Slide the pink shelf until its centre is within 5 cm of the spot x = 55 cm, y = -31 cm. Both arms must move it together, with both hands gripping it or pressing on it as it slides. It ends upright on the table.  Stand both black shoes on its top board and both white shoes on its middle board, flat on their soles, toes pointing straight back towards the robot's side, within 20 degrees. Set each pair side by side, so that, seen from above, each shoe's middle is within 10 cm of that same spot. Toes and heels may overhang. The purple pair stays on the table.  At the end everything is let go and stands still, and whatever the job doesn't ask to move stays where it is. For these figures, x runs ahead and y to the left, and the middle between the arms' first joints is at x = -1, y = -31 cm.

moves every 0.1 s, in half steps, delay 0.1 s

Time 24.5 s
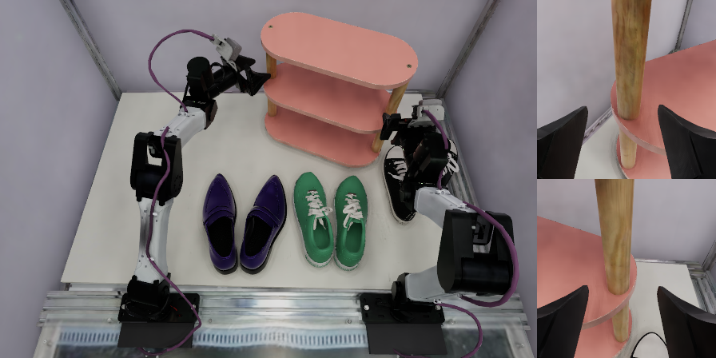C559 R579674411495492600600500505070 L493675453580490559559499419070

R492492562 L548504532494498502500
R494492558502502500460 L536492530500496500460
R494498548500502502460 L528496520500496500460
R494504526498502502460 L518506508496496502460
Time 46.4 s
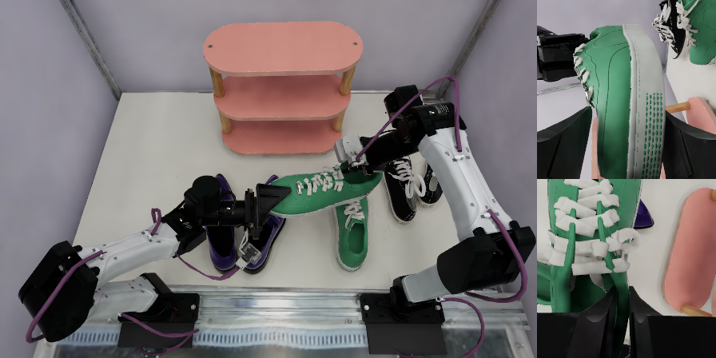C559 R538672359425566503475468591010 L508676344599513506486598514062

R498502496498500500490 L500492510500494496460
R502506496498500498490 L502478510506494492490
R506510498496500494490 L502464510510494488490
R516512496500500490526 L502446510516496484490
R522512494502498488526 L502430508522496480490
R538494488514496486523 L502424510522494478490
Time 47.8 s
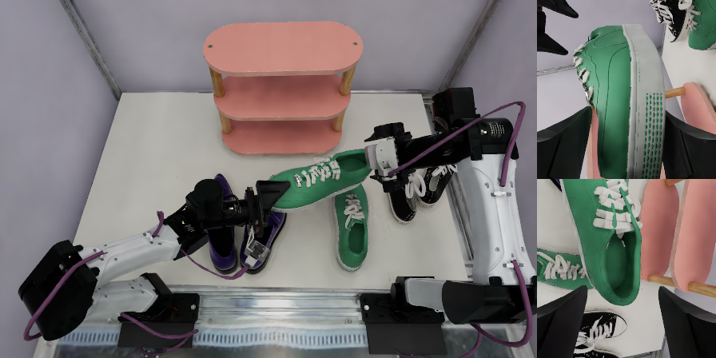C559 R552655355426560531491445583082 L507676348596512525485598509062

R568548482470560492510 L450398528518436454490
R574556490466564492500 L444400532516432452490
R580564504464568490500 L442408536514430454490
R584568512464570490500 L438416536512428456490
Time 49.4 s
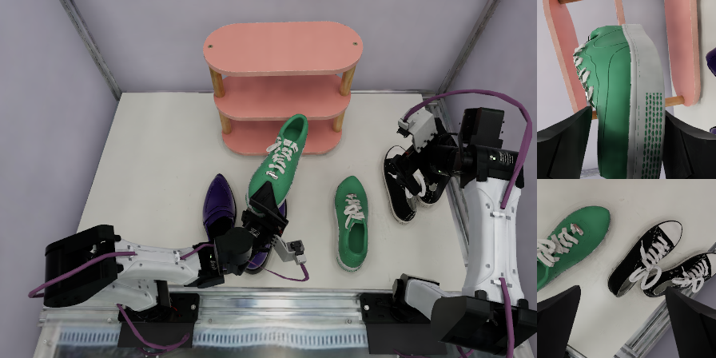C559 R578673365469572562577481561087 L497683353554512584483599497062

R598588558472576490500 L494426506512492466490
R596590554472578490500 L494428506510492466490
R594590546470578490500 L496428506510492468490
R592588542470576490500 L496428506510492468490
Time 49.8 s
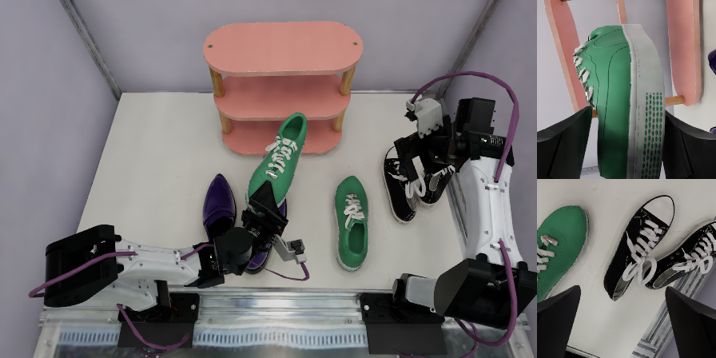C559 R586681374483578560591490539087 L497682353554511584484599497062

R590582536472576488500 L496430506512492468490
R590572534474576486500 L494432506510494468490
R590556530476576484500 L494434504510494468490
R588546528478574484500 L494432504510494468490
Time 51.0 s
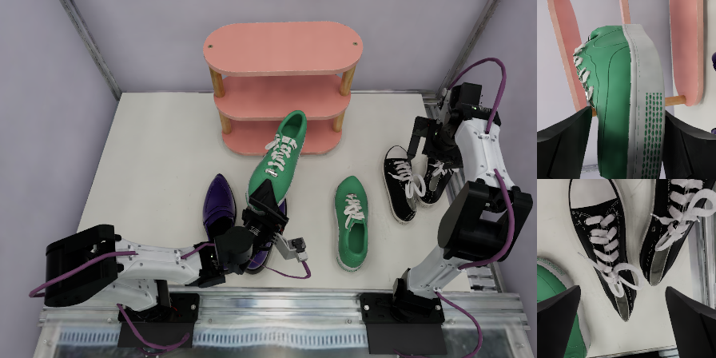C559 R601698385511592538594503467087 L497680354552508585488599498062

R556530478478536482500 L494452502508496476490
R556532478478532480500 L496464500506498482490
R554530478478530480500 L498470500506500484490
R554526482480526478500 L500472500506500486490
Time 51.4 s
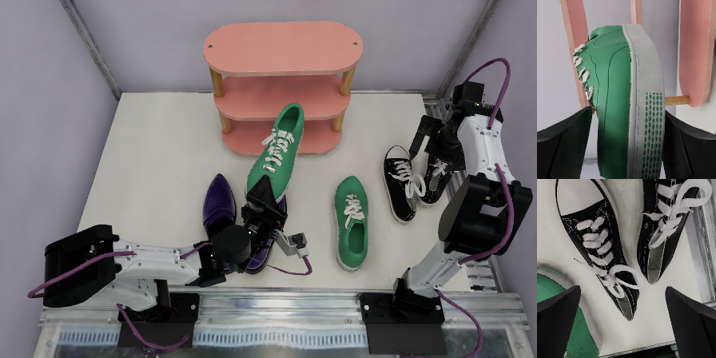C559 R603699385513593534590503456087 L496677354551505586492600499062

R550526482480522478500 L500472498506500486490
R548524480482516478500 L500474498506500486490
R544522478482514478500 L500474498506502488490
R544522478482512476500 L502476500504502488490
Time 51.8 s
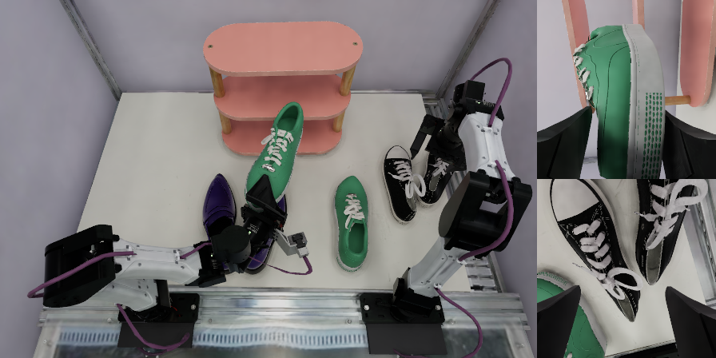C559 R604699385513594532588503453087 L496676354551504586494600500062

R544522480482512476500 L502478500504502488490
R544522480482512476500 L500478500504502488490
R544522480484512478500 L500478500504500490490
R542522480484512478500 L500478500504500490490
R542522480482512478500 L500478500504500490490
R542522480482512478500 L500478500504502490490
R542522480482512478500 L500478500504502490490
R542524480484512478500 L500478500504502490490
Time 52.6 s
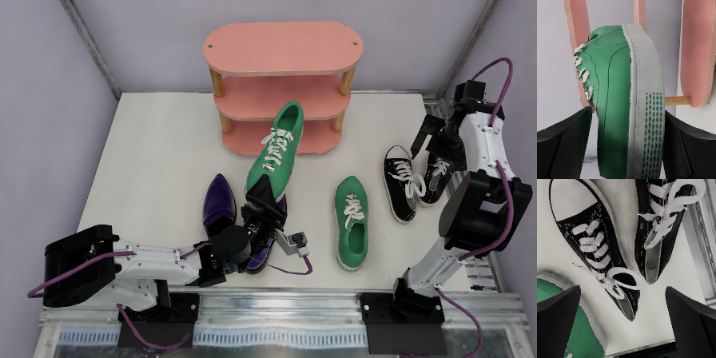C559 R605699385514594532588503452087 L496676354551503586494600500062

R542524480484512478500 L500480500504502490490
R540522480484510478500 L500478500504500490490
R540518480486510478500 L498478500504500490490
R538518482486510478500 L498478500504500490490
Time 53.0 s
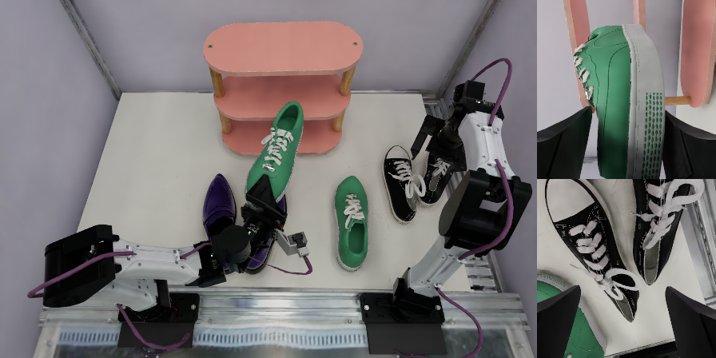C559 R605700385515594531588502452087 L496676354551503586494600500062

R538518482486510478500 L500478500504502490490
R538518482486508480500 L500480500504502490490
R536518482486508480500 L500478500504502490490
R536518482486508480500 L500480500504500490490
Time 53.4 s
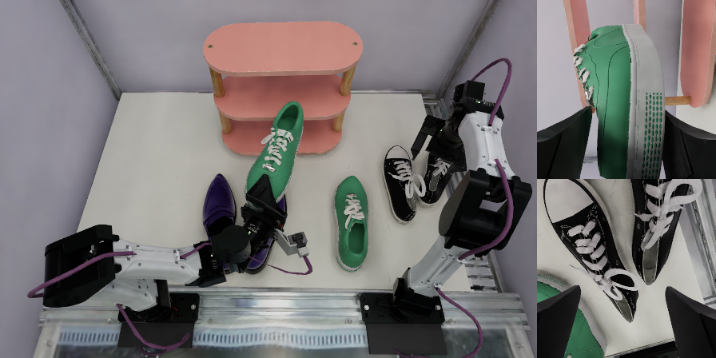C559 R605700385515594530587502451087 L496676354551503586494600500062

R536518482486508480500 L498478500504500490490
R536516482486508480500 L500478500504500490490
R536516482486508480500 L500478500504502490490
R534514482488508480500 L500478500504502490490
R532510482490508482500 L500480500504502490490
R532510484490508482500 L500480500504500490490
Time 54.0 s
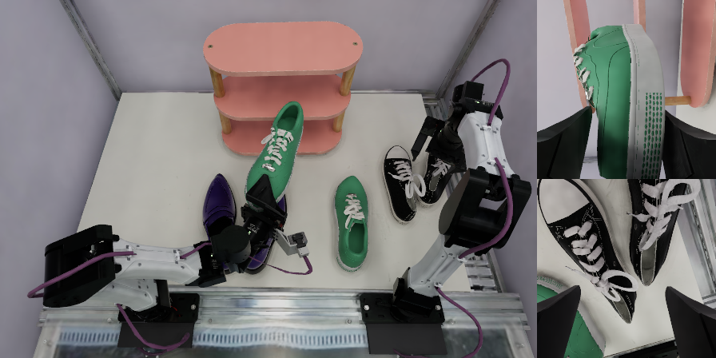C559 R606701385516594529587500451087 L496676354551503586494600500062

R532510484490508482500 L498480500504500490490
R532510484490508482500 L498480500504500490490
R532510484490508482500 L500480500504502490490
R530510484490506482500 L500478500504502490490
R530510484490506482500 L500480500504502490490
R528510484490506484500 L500480500504500490490
R526510486490506486500 L498480500504500490490
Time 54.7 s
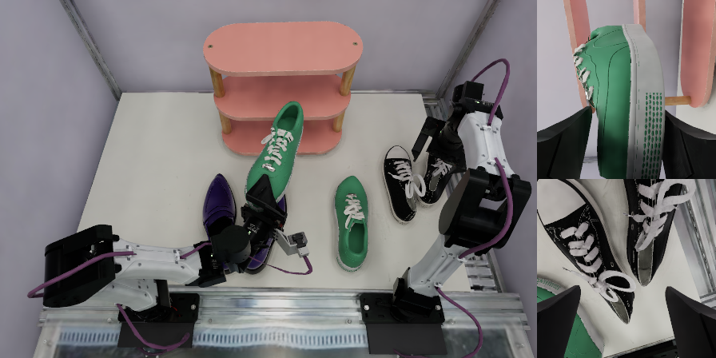C559 R607701385518594528587498450087 L496676354551503586494600500062

R526510486492506486500 L498480500504500490490
R524508486492506486500 L500480500504502490490
R524508486492506486500 L500480500504502490490
R524508486492506486500 L500480500504502490490
R524508486492506486500 L500480500504500490490
R524508486492506486500 L498480500504500490490
R524508486492506486500 L498480500504500490490
R522508488492504488500 L500480500504500490490
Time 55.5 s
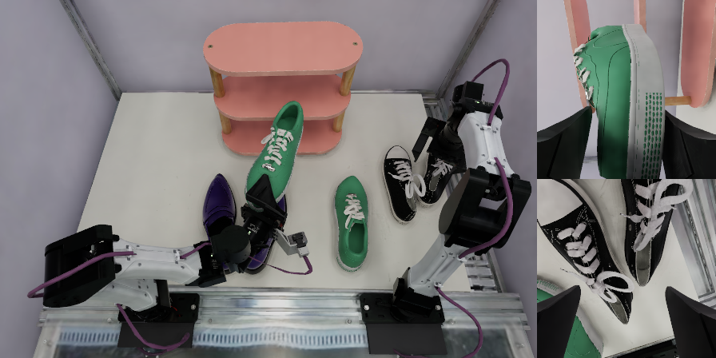C559 R608701384520594527586496450087 L496676354551503586494600500062

R518508488494504490500 L500480500504500490490
R512508490494502494500 L500482500504500490490
R508506492496502496500 L500482500504502492490
R504506492 L500482500504502492490
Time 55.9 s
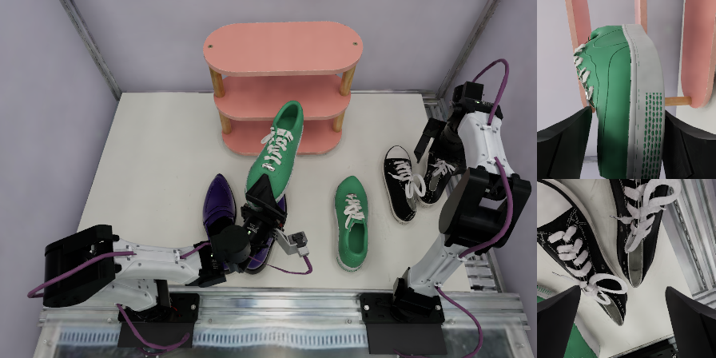C559 R609701384523594526586493449087 L496676354551503586495600500062

R504506494 L500484500504502492490
R504506494 L500484500504500492490
R504506494 L504480502504502490490
R504506494 L508478504506506488490
R504506494 L508478506506506490490
R504506494 L512478508506508490490
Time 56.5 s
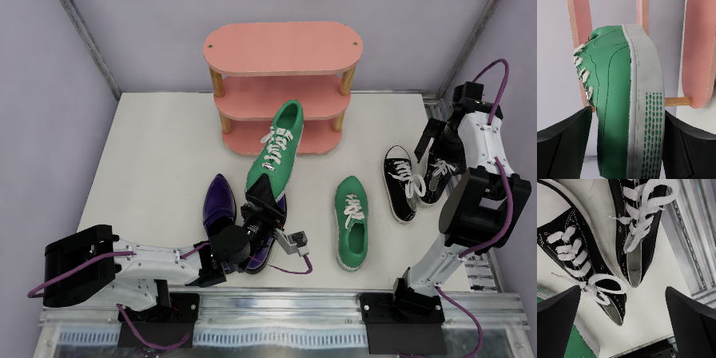C559 R610702384524594526586493449087 L497675354551501586497600501062

R502506494 L514480512506508490490
R500504494 L514480514506506490490
R500504496 L514480518506506492490
R500504496 L516484520506506492490
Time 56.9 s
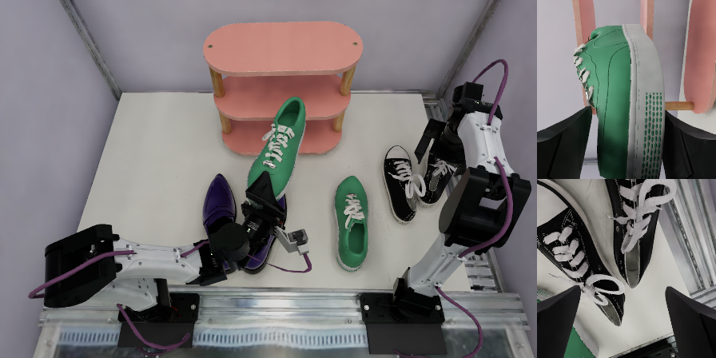C559 R610702383524594525585492449087 L497673355552499585499600501062

R498504496 L514486520506506494490
R498504496 L512488520506504494490
R498502498 L512488520506504494490
L510486518506504494490
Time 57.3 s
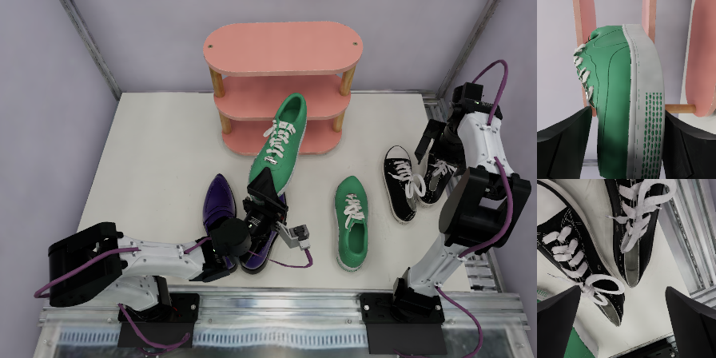C559 R610702383524594525585491448087 L498673358552499585499600502062

L508486520506504494490
L508486520506502494490
L508486522506502494490
L508486522506502494490
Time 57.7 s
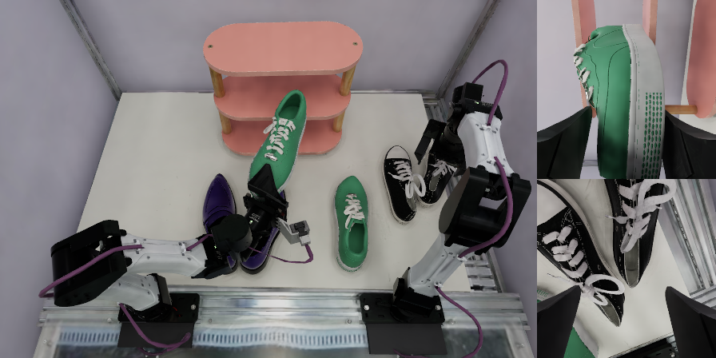C559 R610702383524594525585491448087 L498673360551499586499600502062

L506484522506502494490
L506484520506502494490
L506484522506502494490
L508486522506502494490
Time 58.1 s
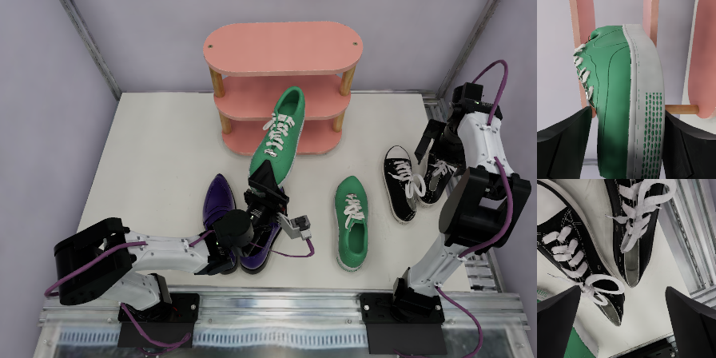C559 R610702383524594524585491448087 L498673363550499586499600502062

L508486522506502494490
L506486522506502494490
L506484522506502494490
L504484520506502492490
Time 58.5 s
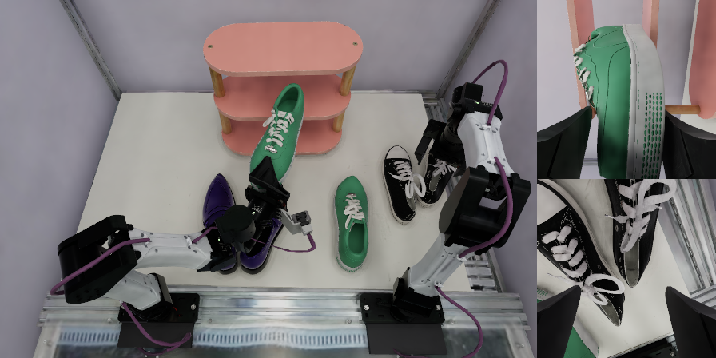C559 R610702383524594524585491448087 L498673366549499587499600502062

L504484520506502494490
L506486520506502494490
L506486516506502494490
L506486514506504494490
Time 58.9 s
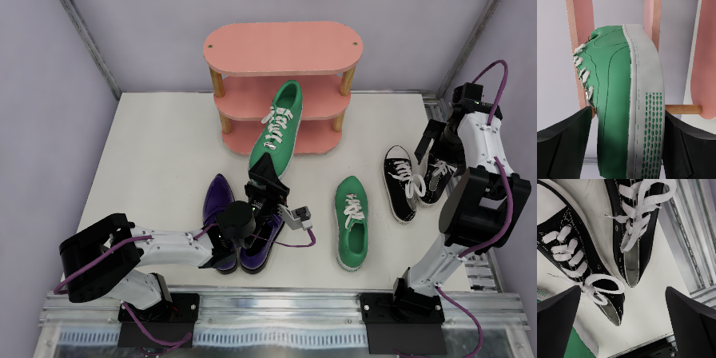C559 R610702383524594524585491448087 L498673368548499588499600502062

L506486508506504494490
L506486506506504494490
L506486506506504494490
L506486506506504494490
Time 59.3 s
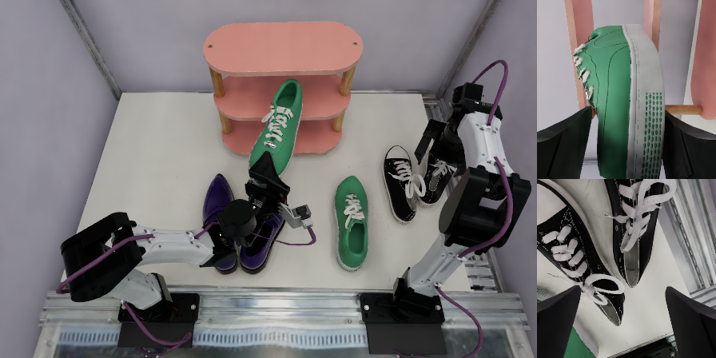C559 R610702383524594524585491448087 L498673368548499588499600502062

L506486506506504494490
L504486506506504494490
L504486506506504494490
L504486504504502494490
L504488504504502494490
L504488504504502494490
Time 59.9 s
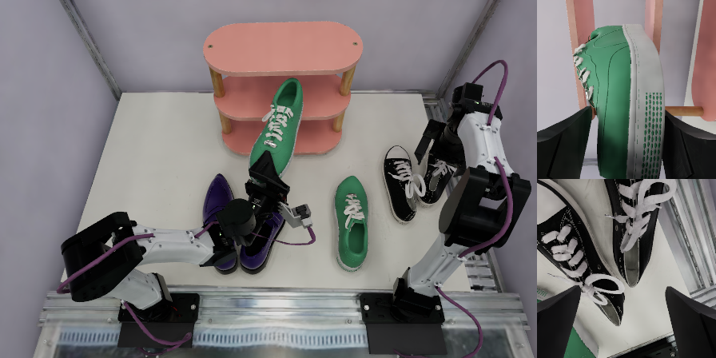C559 R610702383524594524585491448087 L498673369549498587500600503062

L504490504504502496490
L504490502504502496490
L504490502504502496490
L504490502504502496490
L504490502504502496490
L504490502504502496490
L504490502504502496490
L502492502
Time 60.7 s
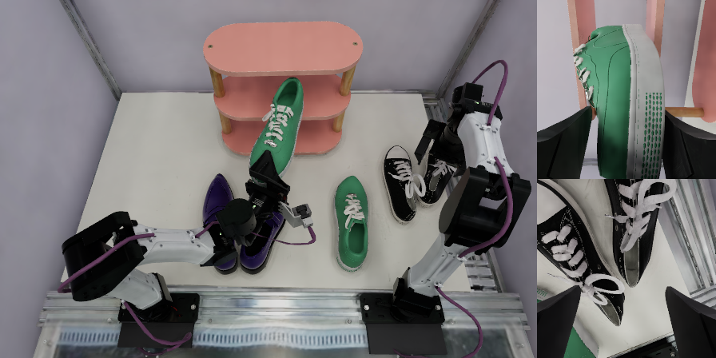C559 R610702383524594524585491448087 L498672369549497587501600503062

L500494502
L500496502
hold
hold
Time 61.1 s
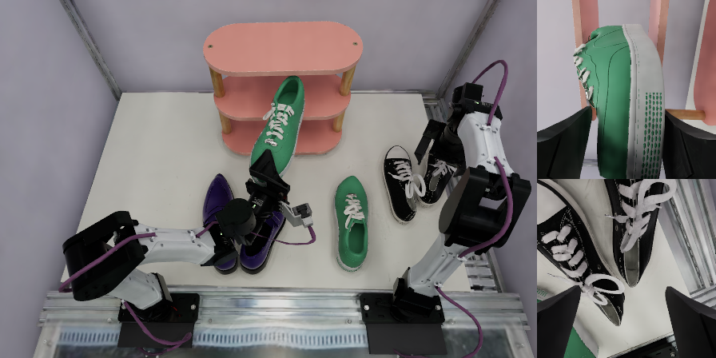C559 R610702383524594524585491448087 L498672369549495587502600504062

hold
R512510508502498498500 L496500522500498502490
R524520518506496498500 L492502544498494504490
R534536526506496496500 L486502570498486504490
R542546532508496496500 L480506582496482506490
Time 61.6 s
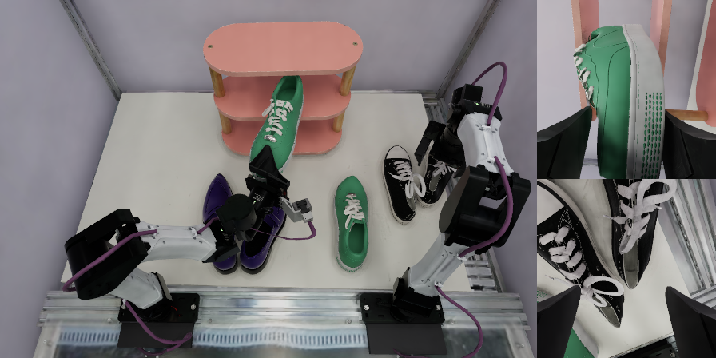C559 R612706383525594523585491447087 L497670376545494589503600505062

R534538534510494496500 L486512568496486506490
R530542534510494496500 L486516568494486508490
R526544536510492496500 L486518570494486508490
R524544536510494498500 L488518570494486506490
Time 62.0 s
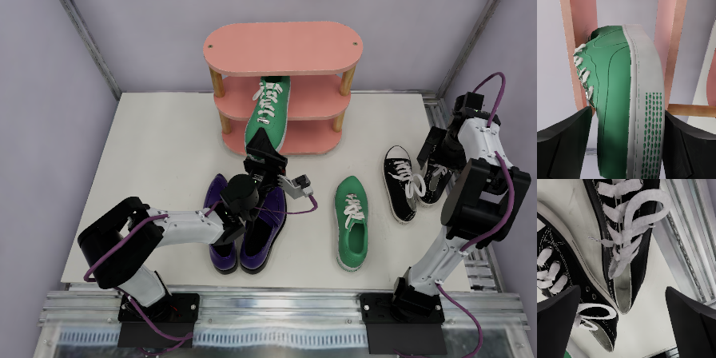C559 R616713385525594524584490447087 L494670387537494593502600505062

R522552534508494498500 L484522576494484506490
R522554534508494498500 L484526578492484506490
R522548534510494498500 L486526574492486506490
R522554532508494498500 L486530574492486506490
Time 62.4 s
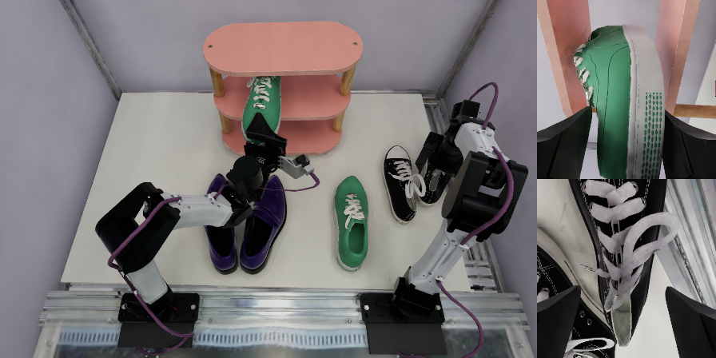C559 R618723387525594523585490448087 L491671400528495596501600505062

R522560528506494498500 L488536572490486504490
R518554524504494500500 L492544556488490506490
R514546518504494500500 L494552540484494506490
R510522516506494500500 L494560516480496508490
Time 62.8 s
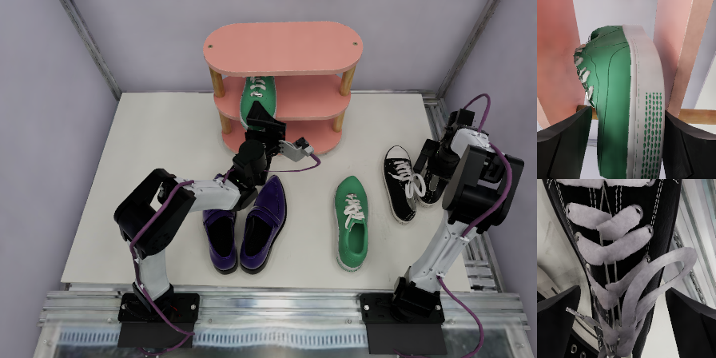C559 R620732388524595521585490448087 L490675410522497598499600504062

R508506516508496498500 L498562506480498510490
R506506514506496498460 L500564500478500510490
R506506512504496498460 L500572498478500512490
R504504506502496498460 L498576498476500512528
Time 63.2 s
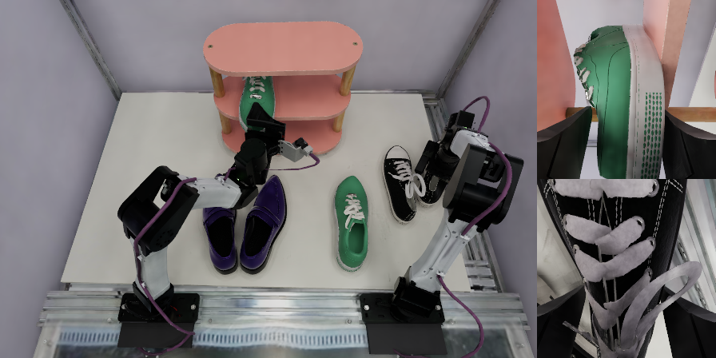C559 R620733389524594523585491448074 L489677411521499598498600501062

R504504504500496498460 L496580498476498514528
R504486500498496498460 L494578484476496514525
R502470496498496500460 L490580470476494514500
R504440502500492498490 L488580442476494516500
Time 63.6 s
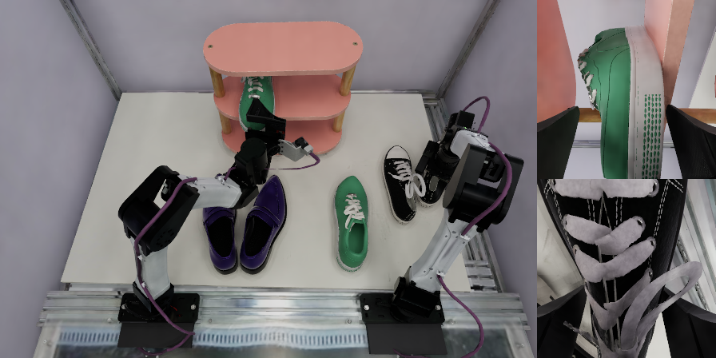C559 R620733389524594523585491448074 L490677411521498598499600502088

R504412506504486496490 L486580418476494518500
R506398512508484494490 L488578410476496518500
R508380524520476490490 L492562402478504518500
R510364534530470488490 L492556400478510520500
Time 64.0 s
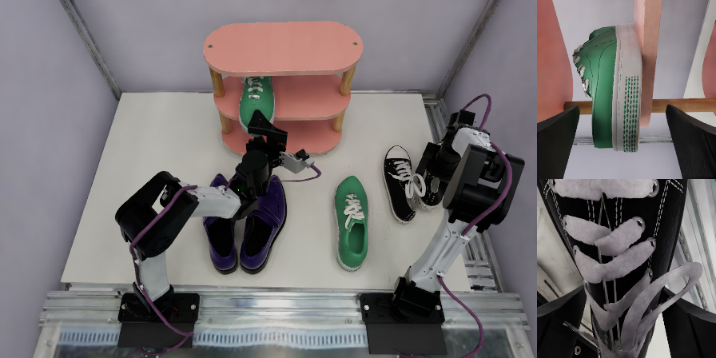C559 R619730385521596517587490452074 L491680401523501597498600500088

R510362540536466486490 L490562402476512524500
R500368526536458486490 L496566400472524528500
R488380506532450488490 L498574398468534534500
R476392486528442488490 L492582394464544538500
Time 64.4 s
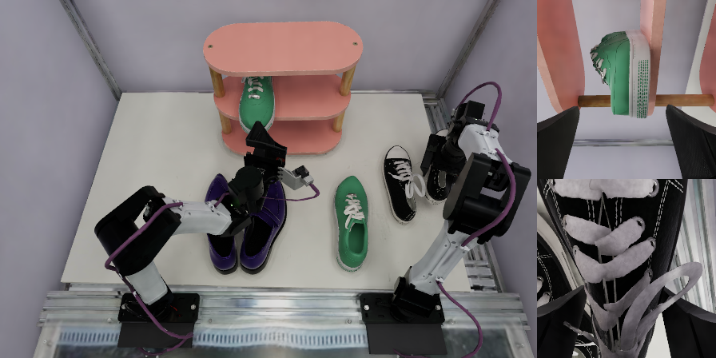C559 R618716385520593530593491465074 L491676388532501595497600500088

R468404476524438490490 L496586390462552542500
R462410478524436490490 L498594390460558542500
R456414482524434492490 L502606388458560546500
R468430496522450492490 L504622414460546546500
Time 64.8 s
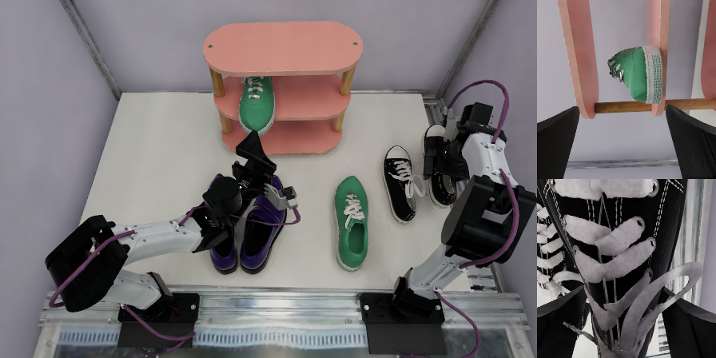C559 R612708378513592538599490489074 L490668375554502584494600501088

R480446510520464494490 L504638442460530544500
R494460522518478494490 L502650466462516542500
R498468524516486496490 L498652476462508540500
R480456512518472496490 L492632450464520540500
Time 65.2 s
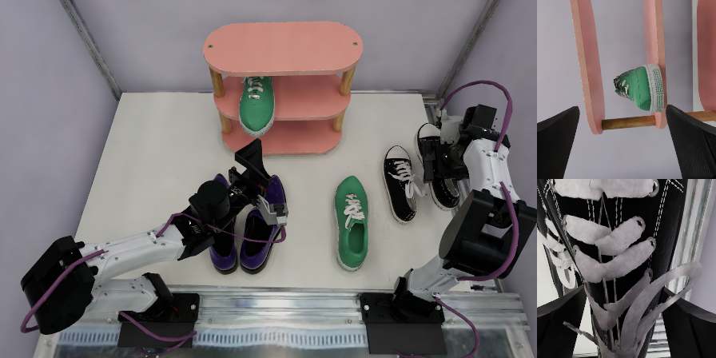C559 R610705376510591540599489500074 L492669370564507576489599500088

R460444502518458496490 L488616424464536540500
R440436496520446498490 L486596400466550538500
R426426496522438498490 L486584392468556536500
R438436506522450500490 L492608418466542538500
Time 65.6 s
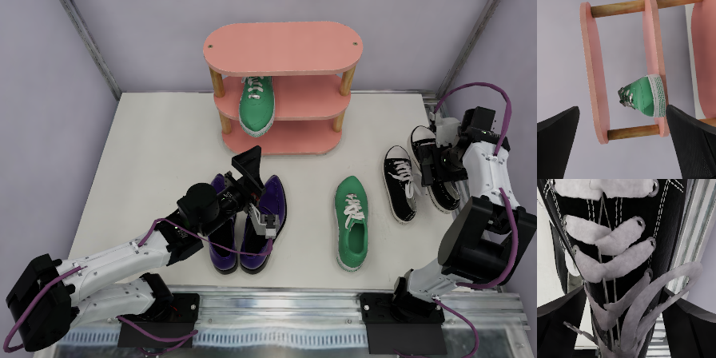C559 R605702372503591542598489516074 L491662360577505564489599505088

R458452512520464500490 L500638444462528542500
R478468516516478500490 L502650470460516542500
R464466514516470500490 L496626454464522538500
R440458510516458502490 L492598434468534534500
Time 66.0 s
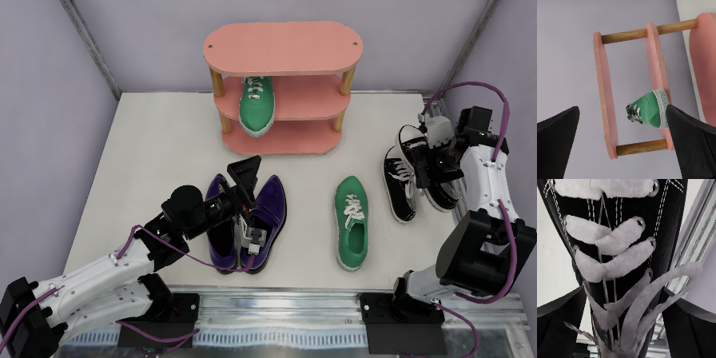C559 R601699371498590543596489527074 L492665354584512554484599504088

R438454512518458502490 L488584434472532530500
R428450510520452504490 L490566426474538528500
R426450510520452506490 L494562422474542530500
R430454512520454506490 L494568428472540532500
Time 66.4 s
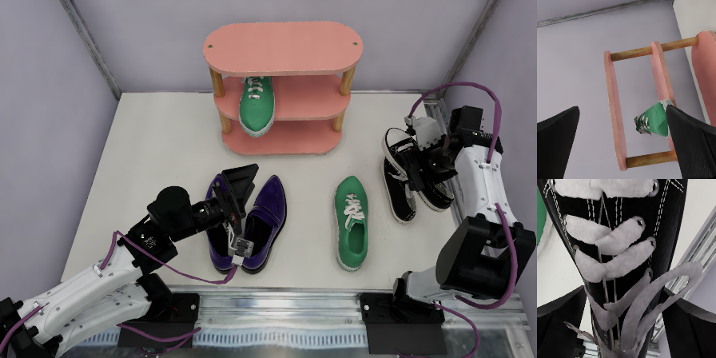C559 R593698369490590541590490543074 L491659346591510540484598510088

R416454510518448508490 L492564434472534530500
R406452510518444510490 L494568444472530530500
R394450508518438512490 L494576460470520530500
R386444508520434514490 L496588474468512528500
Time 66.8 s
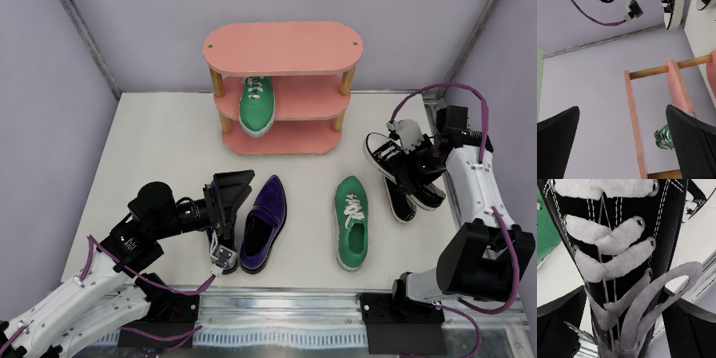C559 R582698367479591536578494562074 L489650338596509527486597518088

R386440508522434514490 L496598484466506528500
R388434510524434516490 L496602488466502528500
R388432508526432518490 L496602492466500528500
R390432506524432520490 L496598494468500526500
